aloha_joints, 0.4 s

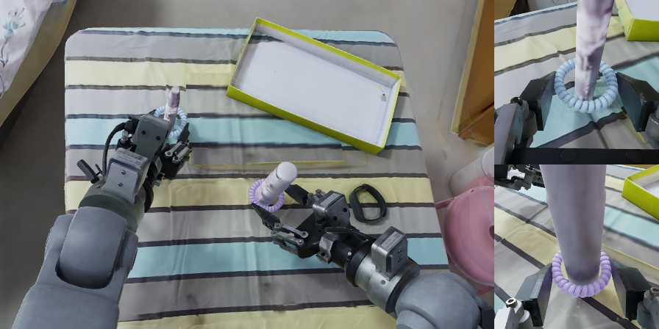R joints -74 62 -7 93 14 -5 1, 381 -11 47, 67 54 -51, 63 -78 0, 53. L joints 67 -71 -11 -83 -10 8 9, 509 136 42, 79 -35 -50, -40 -91 0, 53. Camera 140 201 850, 34 -21 -92, -8 -98 19
[1.176, -1.242, -0.200, -1.443, -0.176, 0.135, 0.156, 0.60, -1.289, 1.087, -0.119, 1.625, 0.245, -0.093, 0.010, 0.61]

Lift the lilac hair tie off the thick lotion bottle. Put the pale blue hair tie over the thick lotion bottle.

[1.214, -1.183, -0.220, -1.666, -0.228, 0.299, 0.129, 0.50, -1.337, 1.018, -0.071, 1.864, 0.286, -0.250, 0.037, 0.51]
